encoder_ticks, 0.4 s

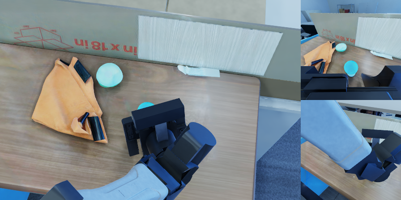R joints -36 91 35 8 -54 -40, 330 -89 26, 80 42 -44, 46 -89 -2, 74. Camera 43 -140 823, 40 7 -91, 17 -99 0
1641,3079,2448,2140,1437,1595,74

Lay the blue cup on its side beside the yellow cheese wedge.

1676,3120,2489,2150,1435,1590,74
